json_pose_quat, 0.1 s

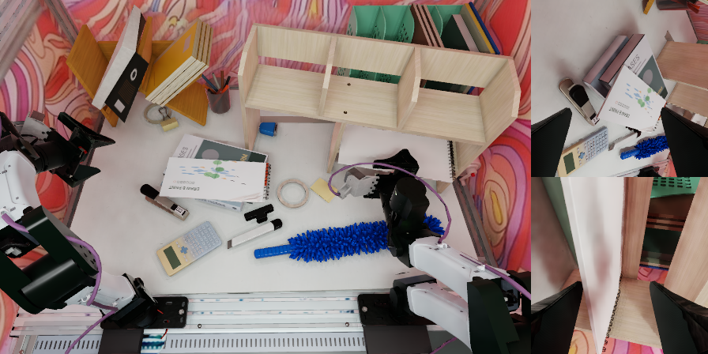R 331 -326 152, 98 -7 -21, 21 -2 98, 70. L 332 414 207, 71 -27 -65, 40 -60 70, 93. Camera -112 14 849, 50 0 -86, -1 -100 -1
{"right": {"position": [0.331, -0.326, 0.152], "rotation": [0.459, 0.570, 0.530, 0.429], "gripper": 0.070}, "left": {"position": [0.332, 0.414, 0.207], "rotation": [0.289, 0.839, 0.344, 0.306], "gripper": 0.093}}

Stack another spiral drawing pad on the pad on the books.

{"right": {"position": [0.333, -0.326, 0.157], "rotation": [0.462, 0.569, 0.528, 0.429]}}
